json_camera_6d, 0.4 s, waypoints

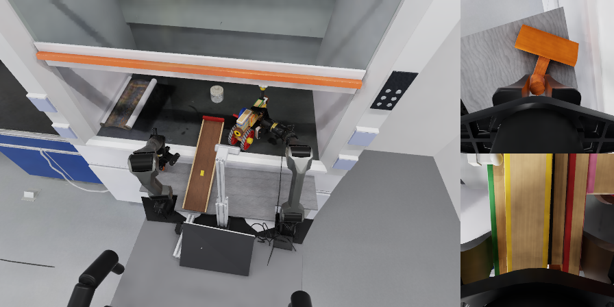R 125 -208 1340, -71 -54 45, 6 59 80, 79. L -361 68 1333, -13 57 81, 36 -74 57, 20. Camera 1108, 1 -58 -82
{"right": {"position": [0.125, -0.208, 1.340], "rotation": [0.701, -0.598, 0.389, 0.060, 0.594, 0.802], "gripper": 0.079}, "left": {"position": [-0.361, 0.068, 1.333], "rotation": [-0.922, -0.373, 0.107, 0.364, -0.736, 0.571], "gripper": 0.020}}

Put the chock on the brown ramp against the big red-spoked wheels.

{"right": {"position": [0.098, -0.194, 1.267], "rotation": [0.647, -0.672, 0.361, 0.031, 0.495, 0.868], "gripper": 0.064}, "left": {"position": [-0.361, 0.068, 1.333], "rotation": [-0.922, -0.373, 0.105, 0.363, -0.736, 0.571], "gripper": 0.004}}
